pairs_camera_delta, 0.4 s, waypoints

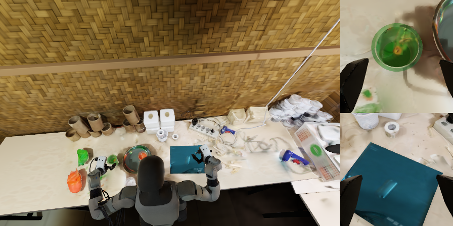R 188 263 928, -42 -16 90, 87 -35 34, 82. L -423 352 970, 15 -13 98, 98 13 -13, 81. Camera 1088, -1 -62 -79

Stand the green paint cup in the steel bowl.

R: position x=+0 y=+0 z=+0 | L: position x=-8 y=+9 z=+16 rotation rx=-0.3 ry=+0.6 rz=+1.3 grip=+1
